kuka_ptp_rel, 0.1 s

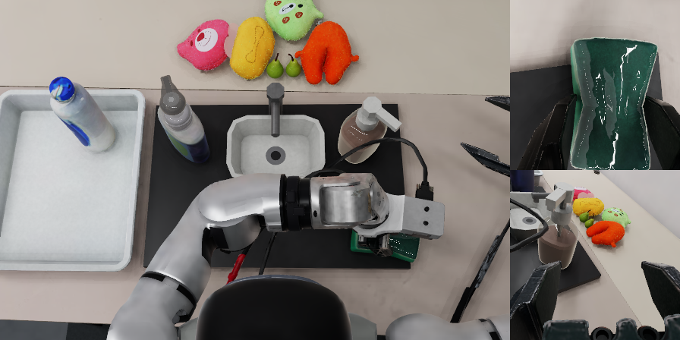R joints -45 -94 73 31 90 -40 72, 306 -261 169, 54 78 -30, 83 -47 29, 63. L joints -83 -10 -67 20 -44 71 -28, 188 -158 34, -8 -40 -91, -99 15 2, 45. Camera 3 3 849, 33 4 -94, 2 -100 -4

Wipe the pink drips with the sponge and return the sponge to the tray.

L: PTP_REL {A1 0.47, A2 6.10, A3 2.72, A4 -7.63, A5 -2.46, A6 3.70, A7 0.31}
L: GRIP(26.2)
